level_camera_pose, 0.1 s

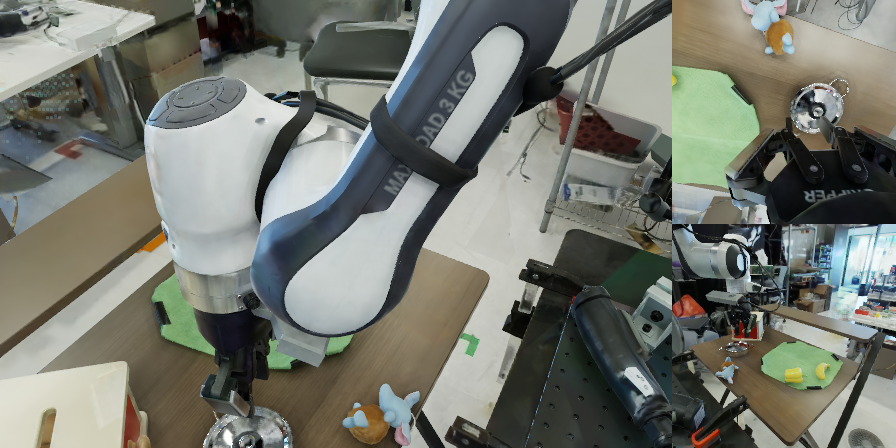R -90 526 351, 2 100 0, -23 0 -97, 45. Camera 620, 0 64 77, 100 0 0
R477631338502600500477500403045

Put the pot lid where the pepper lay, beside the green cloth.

R476632330500600500475500403045
